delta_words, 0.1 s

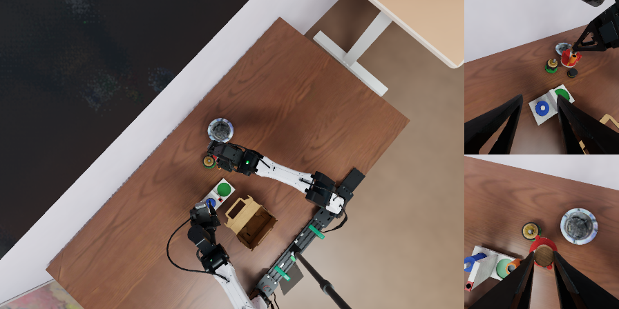R -57 1203 159, -46 86 21, 44 2 90, 29. L -122 1166 -44, -17 60 78, 96 -8 27, 50. Camera 1345, -1 99 13, 100 1 0

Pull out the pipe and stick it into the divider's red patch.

R left 1 up 21 away 9 tipaway 2 cw 1 tipleft 2 close 11 L right 21 down 13 away 31 tipaway 4 cw 8 tipleft 1 close 4
